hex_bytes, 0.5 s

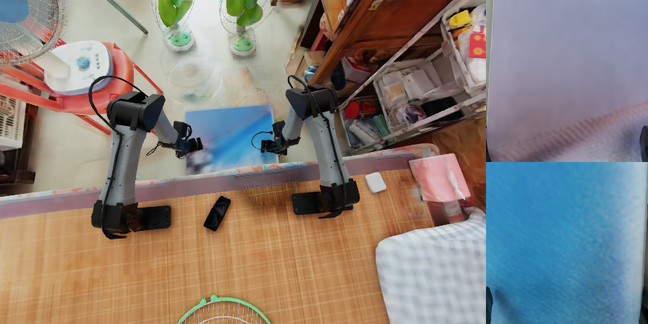R 191 897 261, -17 98 9, 98 17 -5, 98. L -240 896 261, 15 98 15, 94 -19 29, 98. Camera 920, 4 98 21, 100 -4 0

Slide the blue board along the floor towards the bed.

7AC99C7F55F28257DD0008BE6D180F97A9027EB000
